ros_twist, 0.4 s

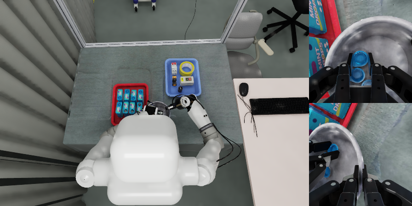R 401 -119 94, 7 57 -82, 48 -74 -48, 8. L 387 -24 74, 35 -7 -93, -18 -98 0, 30. Camera -16 -39 1252, 36 1 -93, -1 -100 -1

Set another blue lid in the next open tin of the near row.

right_twist: {linear: {x: 0.000, y: 0.000, z: 0.000}, angular: {x: 0.00, y: 0.00, z: 0.00}}
right_gripper: {position: 0.000}
left_twist: {linear: {x: -0.002, y: 0.082, z: 0.146}, angular: {x: 0.04, y: 0.10, z: -0.19}}
left_gripper: {position: 0.023}
